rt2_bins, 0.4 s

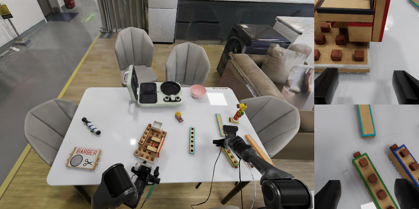R 354 -345 102, 50 -26 -83, -26 -95 14, 59. L 259 85 29, 81 -37 -45, -41 -91 1, 59. Camera -74 79 875, 69 -4 -73, -3 -100 2

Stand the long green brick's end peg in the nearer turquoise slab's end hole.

0 121 105 130 115 103 157 74 128 128 128 128 128 128 75
